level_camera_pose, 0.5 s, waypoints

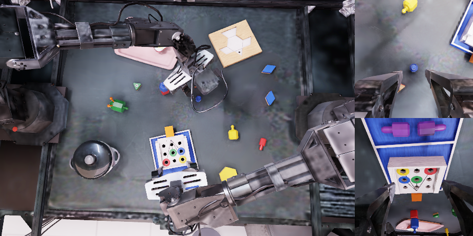R -8 636 -46, -4 97 26, -98 0 -18, 68. L 59 642 184, 32 86 -39, -77 0 -64, 37. Camera 708, 0 99 15, 100 0 0
R498659239496597526402500482068 L515660296532586461423500436037

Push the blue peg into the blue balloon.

R498659239496597526402501482068 L516669294531587461422500437037
